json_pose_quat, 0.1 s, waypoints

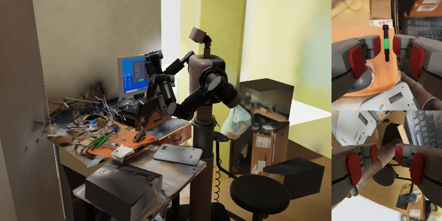R 252 -154 177, -25 36 -90, 24 -87 -42, 43. L 414 -63 129, 21 -40 -89, -77 -63 10, 31. Camera 440 1775 919, -10 -93 -34, -99 10 0
{"right": {"position": [0.252, -0.154, 0.177], "rotation": [0.204, -0.963, -0.146, 0.096], "gripper": 0.043}, "left": {"position": [0.414, -0.063, 0.129], "rotation": [0.139, 0.884, -0.406, 0.185], "gripper": 0.031}}

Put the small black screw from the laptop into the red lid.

{"right": {"position": [0.244, -0.142, 0.167], "rotation": [0.226, -0.959, -0.139, 0.099], "gripper": 0.045}, "left": {"position": [0.413, -0.061, 0.139], "rotation": [0.138, 0.886, -0.403, 0.185], "gripper": 0.034}}
